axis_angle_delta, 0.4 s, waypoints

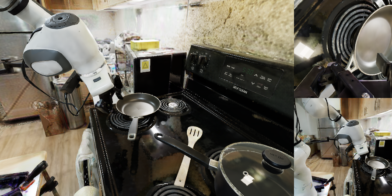R 455 169 178, 36 35 -86, 60 62 51, 61. Camera 353 -383 477, 34 83 -44, 93 -38 0

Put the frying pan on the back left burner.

position: 0.8 1.3 -1.5; rotation: 0.28 -0.19 -0.94 5.3; gripper: 6.1
